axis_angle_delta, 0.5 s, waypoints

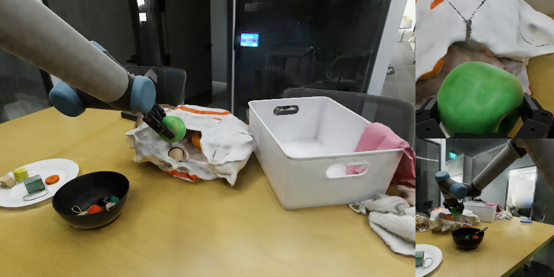R 709 42 133, 31 -55 -77, -86 -51 1, 73. Camera 115 -314 451, 83 33 -46, 36 -93 -3

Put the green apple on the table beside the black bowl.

position: -6.8 11.2 -0.9; rotation: 0.15 0.20 0.97 37.6; gripper: 3.3
